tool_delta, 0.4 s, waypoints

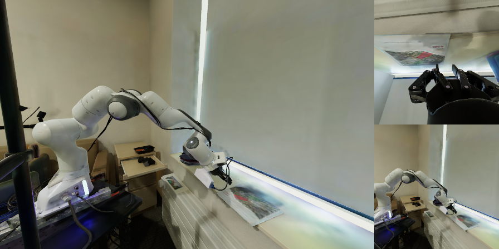R 236 411 684, 61 73 32, -44 -3 90, 47. Camera 481, 0 13 99, 100 -2 0

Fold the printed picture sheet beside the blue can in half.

R520503553502495498501
